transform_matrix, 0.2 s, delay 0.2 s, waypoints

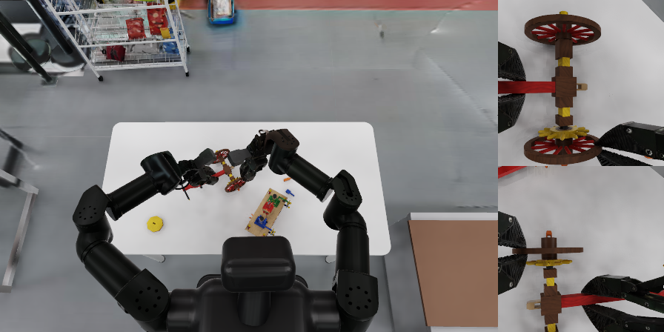R 484 40 89, -21 32 -92, 87 49 -3, 7. L 500 163 54, 26 -42 -87, -87 -50 -2, 14. Camera 29 1 1346, 37 1 -93, 1 -100 -1
right matrix: -0.440 0.874 -0.207 0.484 0.812 0.485 0.324 0.040 0.383 -0.026 -0.923 0.089; gripper: 0.007
left matrix: 0.424 -0.868 0.258 0.500 -0.760 -0.496 -0.421 0.163 0.493 -0.018 -0.870 0.054; gripper: 0.014

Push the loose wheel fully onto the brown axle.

right matrix: -0.434 0.880 -0.195 0.487 0.816 0.475 0.329 0.040 0.382 -0.017 -0.924 0.090; gripper: 0.000
left matrix: 0.422 -0.870 0.253 0.498 -0.759 -0.492 -0.425 0.160 0.495 -0.013 -0.869 0.055; gripper: 0.000
